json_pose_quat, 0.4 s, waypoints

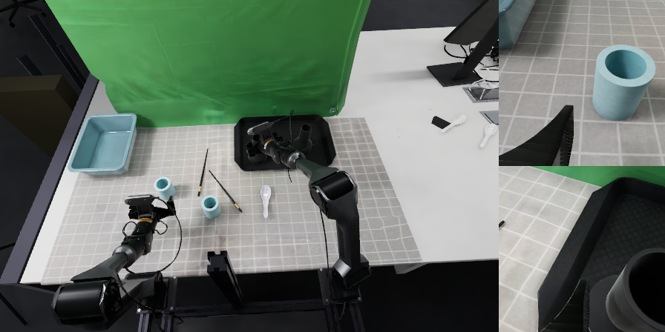R 513 -62 108, 70 32 -64, 42 -91 0, 79. L 278 311 101, 87 4 -50, 5 -100 0, 95. Camera -146 -21 950, 55 0 -84, -4 -100 -2
{"right": {"position": [0.513, -0.062, 0.108], "rotation": [0.089, -0.885, -0.194, -0.413], "gripper": 0.079}, "left": {"position": [0.278, 0.311, 0.101], "rotation": [0.012, -0.865, -0.021, -0.501], "gripper": 0.095}}

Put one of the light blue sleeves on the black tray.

{"right": {"position": [0.463, -0.074, 0.145], "rotation": [0.092, -0.885, -0.199, -0.410], "gripper": 0.080}, "left": {"position": [0.278, 0.311, 0.102], "gripper": 0.094}}
